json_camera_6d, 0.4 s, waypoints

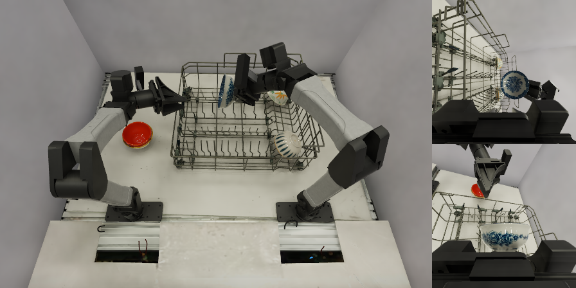R 81 -171 802, -72 1 69, 14 -98 16, 45. L -117 -137 791, 89 -24 38, 25 -44 -86, 39. Camera 858, 0 -49 -87
{"right": {"position": [0.081, -0.171, 0.802], "rotation": [-0.678, -0.210, -0.705, 0.141, -0.978, 0.156], "gripper": 0.045}, "left": {"position": [-0.117, -0.137, 0.791], "rotation": [-0.375, -0.865, 0.335, 0.252, -0.443, -0.860], "gripper": 0.039}}

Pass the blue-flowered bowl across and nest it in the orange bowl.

{"right": {"position": [0.053, -0.182, 0.775], "rotation": [-0.540, -0.198, -0.818, 0.197, -0.975, 0.106], "gripper": 0.000}, "left": {"position": [-0.095, -0.149, 0.785], "rotation": [-0.409, -0.821, 0.398, 0.138, -0.487, -0.862], "gripper": 0.040}}
